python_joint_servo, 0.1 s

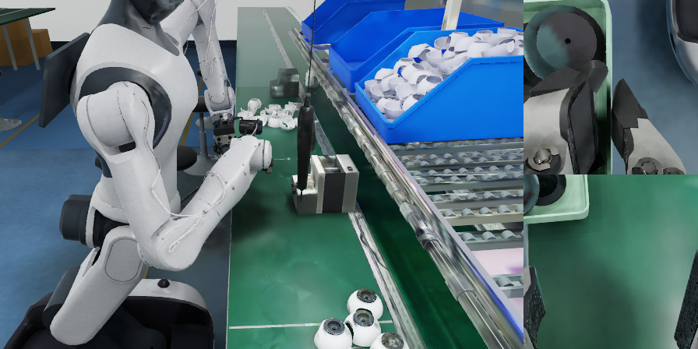R joints -64 -68 44 -117 -49 -27 58, 292 111 103, 9 84 -53, 99 -10 0, 71. L joints 119 31 -66 -128 59 -3 21, 198 240 41, 11 -65 -75, -99 0 -15, 2. Camera 252 -1045 680, 4 88 -47, 100 -5 0
right.servo_j([-1.124, -1.188, 0.774, -2.040, -0.858, -0.468, 1.014])
right.gripper.move(0.071)
left.servo_j([2.073, 0.537, -1.160, -2.237, 1.036, -0.060, 0.359])
left.gripper.move(0.002)

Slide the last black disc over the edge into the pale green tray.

right.gripper.move(0.073)
left.servo_j([2.114, 0.515, -1.251, -2.188, 1.012, -0.110, 0.349])
left.gripper.move(0.000)
